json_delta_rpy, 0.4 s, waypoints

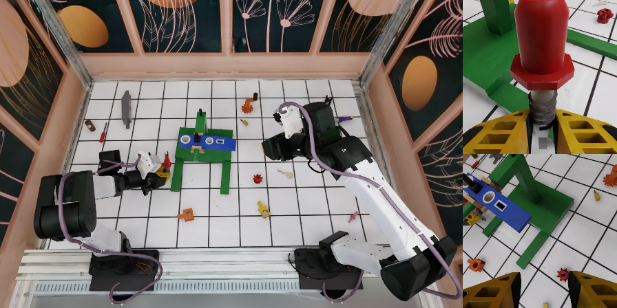R 266 -123 268, 50 56 -67, 56 -79 -24, 37. L 276 200 61, 41 -81 -42, -88 -47 6, 15. Camera -167 -5 967, 49 -1 -87, -1 -100 1

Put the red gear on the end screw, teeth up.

{"right": {"position": {"x": -0.5, "y": -0.1, "z": -0.4}, "rotation": {"roll": 0.2, "pitch": 0.2, "yaw": -0.1}, "grip": 0.40}, "left": {"position": {"x": 20.4, "y": -26.9, "z": 4.1}, "rotation": {"roll": -4.9, "pitch": -5.7, "yaw": -1.1}, "grip": 0.01}}
